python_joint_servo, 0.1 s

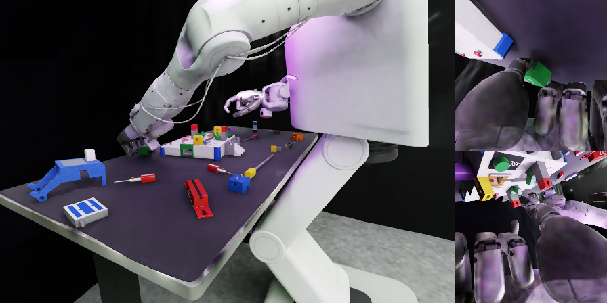R joints 77 -57 -23 111 -94 -44 -23, 424 -81 144, 33 70 -63, -94 18 -29, 25, tips -38 -78 198, -35 -109 197, -18 -75 99, 1 -78 90, 19 -87 80. L joints 76 -29 -17 42 -62 -10 -5, 636 202 21, 22 -45 -86, 90 43 1, 32, tips -44 76 197, -44 118 198, -17 75 101, 3 76 93, 21 82 84. Camera -30 775 243, 47 -85 -26, -88 -48 0
right.servo_j([1.342, -1.000, -0.396, 1.933, -1.645, -0.769, -0.401])
right.gripper.move(0.025)
right.move_thumb(-0.038, -0.078, 0.198)
right.move_index(-0.035, -0.109, 0.197)
right.move_middle(-0.018, -0.075, 0.099)
right.move_ring(0.001, -0.078, 0.090)
right.move_little(0.019, -0.087, 0.080)
left.servo_j([1.326, -0.498, -0.291, 0.738, -1.081, -0.174, -0.089])
left.gripper.move(0.032)
left.move_thumb(-0.044, 0.076, 0.197)
left.move_index(-0.044, 0.118, 0.198)
left.move_middle(-0.017, 0.075, 0.101)
left.move_ring(0.003, 0.076, 0.093)
left.move_little(0.021, 0.082, 0.084)

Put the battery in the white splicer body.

right.gripper.move(0.027)
right.move_index(-0.035, -0.109, 0.196)
left.servo_j([1.354, -0.531, -0.294, 0.798, -1.086, -0.169, -0.114])
left.gripper.move(0.023)
